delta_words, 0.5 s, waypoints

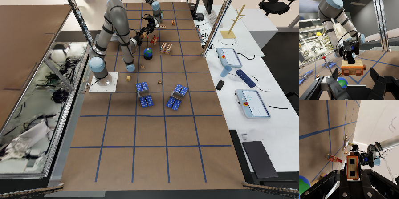R -83 807 1210, 43 20 88, -15 -94 29, 32. L -74 807 1234, -58 12 -81, -75 31 58, 87. Camera 991, -1 87 49, 100 1 0

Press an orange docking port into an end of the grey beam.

R right 0 tipaway 0 close 32 L left 5 down 1 near 7 tipaway 0 open 1
